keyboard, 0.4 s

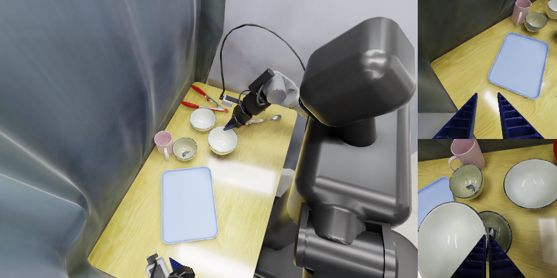R 67 855 566, -64 76 -9, 21 28 94, 6. L -126 750 41, -38 67 64, 86 1 51, 33. Camera 997, 0 86 51, 100 0 0

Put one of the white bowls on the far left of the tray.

R> a61 f8 s88 q4 x6 L> x1
